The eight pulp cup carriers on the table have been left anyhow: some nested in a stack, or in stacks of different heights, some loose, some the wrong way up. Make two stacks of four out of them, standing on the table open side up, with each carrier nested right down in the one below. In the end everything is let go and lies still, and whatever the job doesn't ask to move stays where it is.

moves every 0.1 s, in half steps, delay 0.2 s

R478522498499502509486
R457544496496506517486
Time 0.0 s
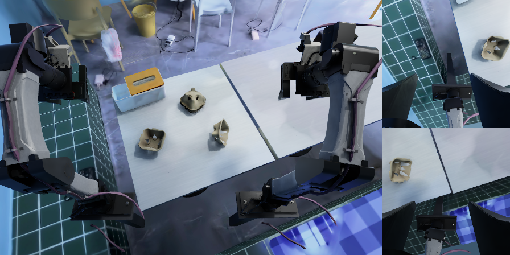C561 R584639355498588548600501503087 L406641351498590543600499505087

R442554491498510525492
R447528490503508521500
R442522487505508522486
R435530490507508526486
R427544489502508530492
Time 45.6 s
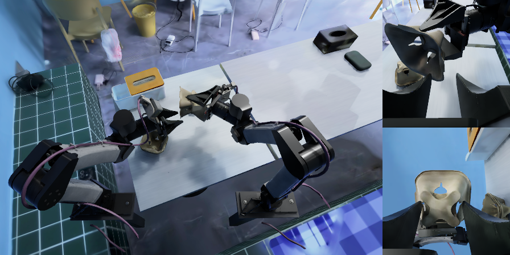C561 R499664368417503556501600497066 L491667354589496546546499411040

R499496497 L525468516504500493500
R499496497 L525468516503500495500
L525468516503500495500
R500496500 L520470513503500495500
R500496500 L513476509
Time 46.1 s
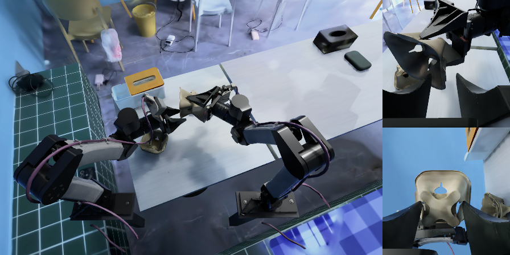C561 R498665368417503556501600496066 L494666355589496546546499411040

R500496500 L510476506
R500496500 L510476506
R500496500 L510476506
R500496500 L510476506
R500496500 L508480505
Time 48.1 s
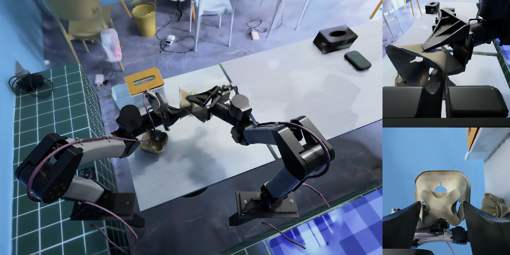C561 R498664367417503556501600497086 L496663357588493547547498412002

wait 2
R525498502 L476502497502502504499
R551498502 L451504495502502508499
R557506508506494487500 L443512485504504524499
R549520512509488475500 L446518473505506537499
R521522516516480463500 L459520467512510544499
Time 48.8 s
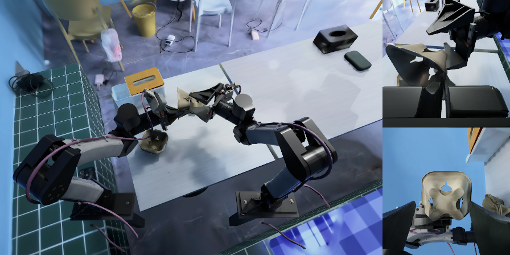C561 R504663369419503558502600497086 L491665357588500547547499412002

R503504521528474461500 L467508474520512543499
R492494523536472462500 L469494485525510542499
R492498528538472460500 L470490491527510543499
R492510531536474459500 L469492492527510543499
R493520536534474458500 L469494497528508546499
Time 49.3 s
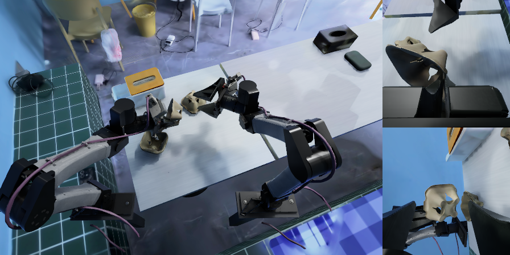C561 R507667373416521550525597502086 L484673350587528540539508408002

R496528540532476457500 L467498496528506546499
R495530542531476456500 L469498497528506546499
R494528543532476457500 L466502497525506547499
R493528545532476457500 L465504499522504547499
R493532548532478457500 L465504499522504547499
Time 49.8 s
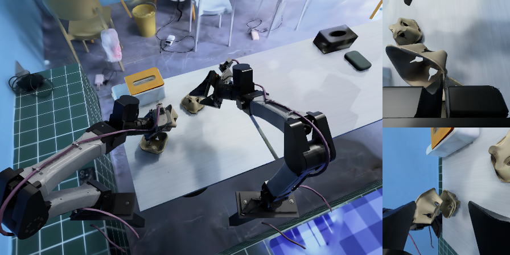C561 R506670378417539541550584520086 L478677345577553535526524407002

R490534546531478456500 L465506499521504549499
R490536546529478455500 L462508500520504551499
R490538548530478453500 L461512499517502551499
R492540550530478453500 L460518500517502551499
R492542550527480453500 L458520499514500552499
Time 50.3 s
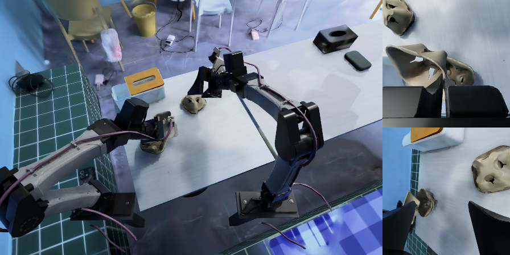C561 R505672385425555537566564539086 L473680341559573535509537407002

R492542550526480452500 L456520498514500552499
R494544551526480452500 L456518498514500552499
R495544549526480452500 L456516498514500552499
R497546550526480452500 L457514496516500553499
R496550547524480451500 L469506504514498537499
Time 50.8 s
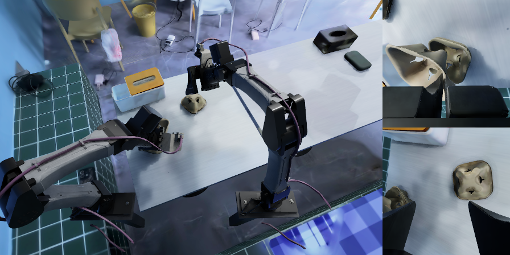C561 R503676393440571537575533558086 L466687336531588535488540409002

R496554547521482452500 L478498512512496522499
R499546535515486465500 L484492514508494510499
R501548529512492474500 L489492510506496506499
R503548521506494480500 L490494505504496505499
R498550518502496485500 L491496504502496504499
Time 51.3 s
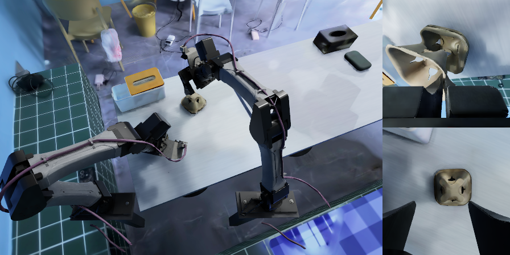C561 R503681399453579540572507569086 L463688336518590539481542411002

R495550516501496487500 L493496503
R492548512500496488500 L496498502
R492546512501496491500
R492546512501496491500
R494548510499496490500
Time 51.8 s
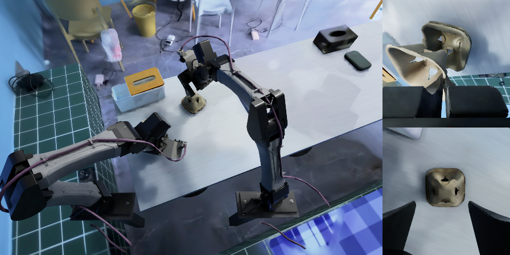C561 R504684400458580542571501570086 L462687337517590540481543412002

R495548504496498491500
R493544503494498494500
R492538502495498497500
R493536503
R493536503
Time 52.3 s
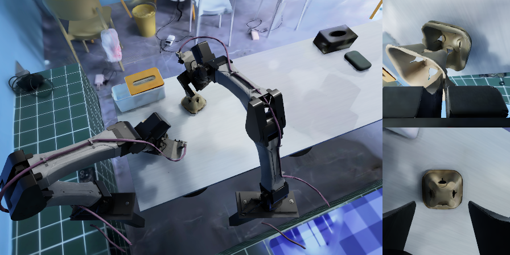C561 R503686402459581543570497571086 L462687337516590540481543412002

R493536503
R494530501
R494514501
R494500501
R496494502
R499494502
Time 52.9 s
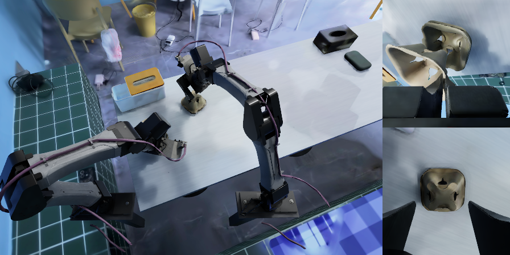C561 R503691402461583541570498572086 L462687337516590540481543412002

R499494502
R499496502
hold
hold
hold
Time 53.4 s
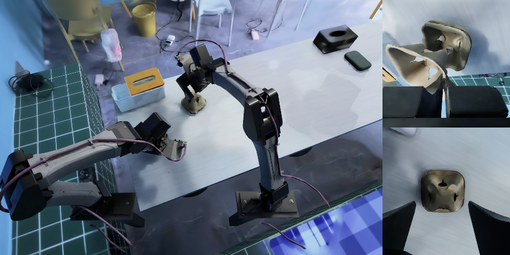C561 R503691402460582541570498572086 L462687337516590540481543412002

R501526498 L500520500500502500499
R501548498498502499500 L498538499502504501499
R505554492493502496500 L497540498
R510566485490502494500 L487548491497504508499
R508566488490502496500 L489544495498506506499
R511570486490502496500 L489544495498506506499
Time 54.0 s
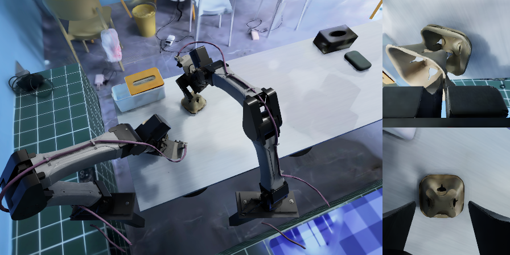C561 R502694404459580543570497572086 L463691337518589542482544412002

R511566483489502495500 L490540494498506506499
R512550484489502495500 L490536494498506506499
R510536488490502496500 L490534494498506506499
R510528488493502496500 L490534494498506506499
R510526488493502496500 L490534494500506504499
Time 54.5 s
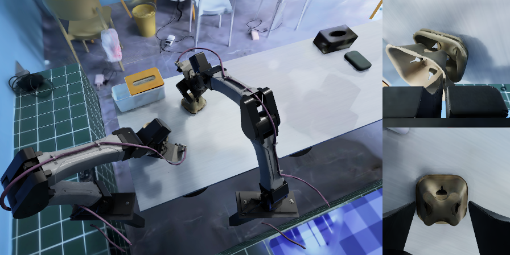C561 R502700403460581542570497572086 L462695337518589542481544413002

R510526488493502496500 L490534494500506504499
R509526489492502497500 L488534492498506506499
R508522491494502498500 L490528494498504506499
R507518493 L490522494497504505499
R505510496 L492516495
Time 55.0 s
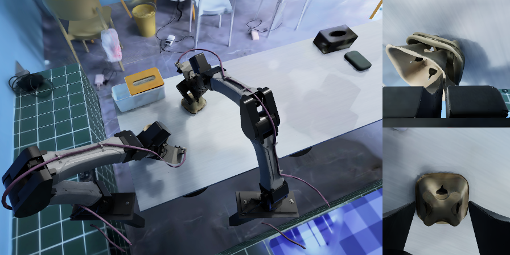C561 R502701403460582541570498572086 L462699337518589542480545413002

L492514495
L492516495
L492514495
L493512496
L495508497
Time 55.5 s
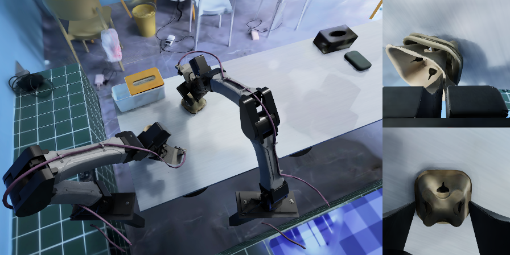C561 R503703402461583540570498572086 L462700337517590541479544413002

L498504499
hold
hold
hold
R500498500500500500463 L500500500500500500515
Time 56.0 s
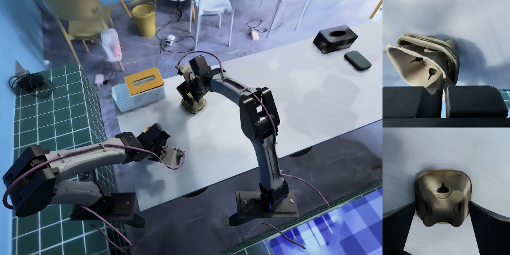C561 R503703402461583540570498571086 L461701336517590540477543413002

R500498500500500500463 L500500500500500500515
R500498500500500500479 L500500500500500500512
R500498500500500500483
R500498500500500500483
R498498499500500500483
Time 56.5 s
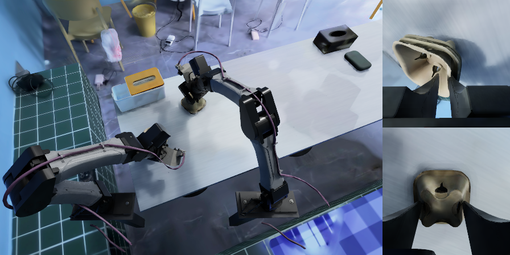C561 R503703402461583540570498571068 L461701336517590540477543413016

R498486503 L495478490
R496472507 L490456479
R494444510 L492424479502500497511
R490420515 L506396490508498491511
R489406510503504514490 L527392506510496473516
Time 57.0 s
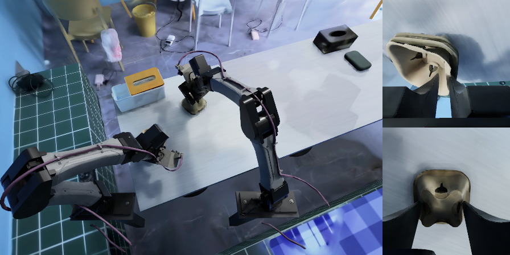C561 R503702401462584538570499571068 L457701333512592537475539411018

R490402501499510523490 L530404512508494462510
R491414480492512535490 L529426514503492454508
R492408476491516547490 L530438512498492451500
R495404471490518553490 L535446513497494448500
R497410465486518555490 L537450512497496446500
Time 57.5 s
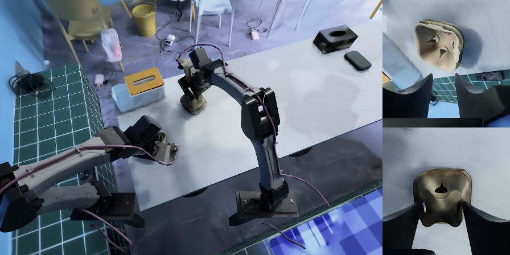C561 R502694399457583536574510567068 L459686334527588539485544411038

R494422458483516556490 L537452509497498446500
R492432452482516555490 L535460505494498446500
R494432451480516554490 L532472499490498449506
R494428451480516554490 L529478495487500449506
R495426452482516555490 L530478493487500449505
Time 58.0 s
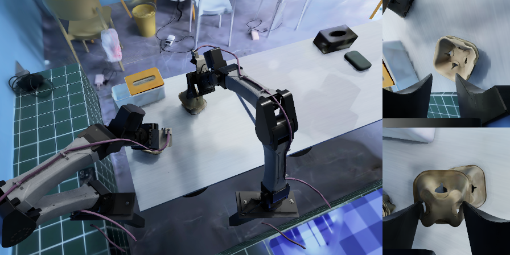C561 R503687394441572537576535555068 L464679339550576541503546411039

R498428451482516555490 L530474493490500449500
R499430450478514553490 L530474493488500448500
R499434450477514551490 L529474492487500449500
R499434450478514553490 L529476492485500450500
R502436449478514553490 L530476491485500450500
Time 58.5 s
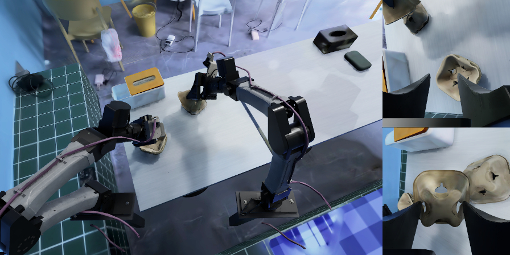C561 R503682387426555539567563539068 L468676342570558542520541411045

R503436450477514551490 L527476491485500450500
R505438451475514550490 L525476490485500450500
R505440451473514549490 L525476490485500450500
R505442451473514549490 L525478490482500450500
R506444454473516549490 L524482492479500451500
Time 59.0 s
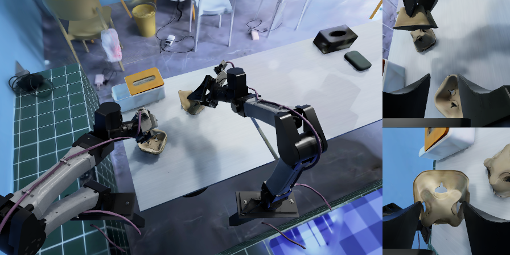C561 R502676380417534544548584525068 L472671346583533544534531411045

R505446456473516549490 L525486495475500453500
R502450456473516549490 L525496497472500454500
R500452460472516548490 L525496502471500456500
R479456463475516543490 L537498509471500460500
R458458469477516540490 L551498516472500463500
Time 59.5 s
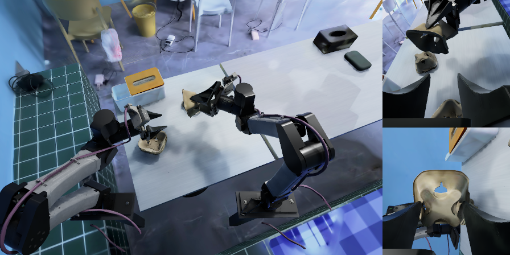C561 R504669371415512551518598508068 L478664348589501545544517412045

R469462482486512526490 L555502521476498475500
R488474500490512515490 L550506525477496488500
R503482507496510507490 L533490523488494492500
R502484504500506504490 L532468528498492492495
R501484498 L534466529503494492495
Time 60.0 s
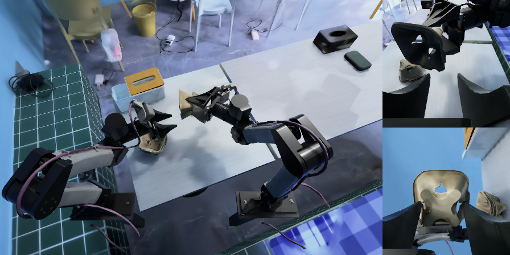C561 R498666367416504555503600497068 L486668350590496543543500410045

R499484497 L536468530502494494500
R499484494 L524470525503494495500
R499484494 L522468521503496495500
R499488497 L523472520503496495500
R501494498 L526474519503496495500
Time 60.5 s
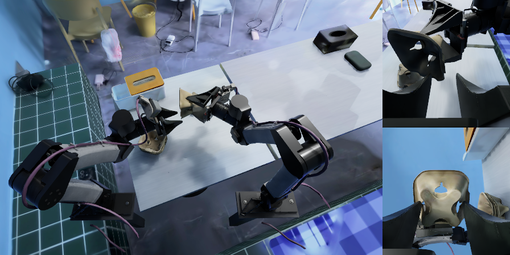C561 R498665368417504556502600496068 L490667353589495545545499410040

L526474519503496495500
L525472521503496495500
L525468521503496495500
L520470517504498493500
L515472514503498495500
